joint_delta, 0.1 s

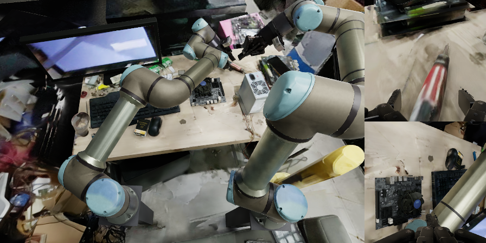R joints 73 -73 81 -76 -54 -34, 587 -188 277, -12 66 -74, -13 73 67, 0. L joints 59 -18 34 -123 -132 -114, 771 -218 23, -17 -68 -71, -97 24 0, 77. Camera -109 43 967, 47 2 -88, 3 -100 0

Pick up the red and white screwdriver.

L499505498499499503459
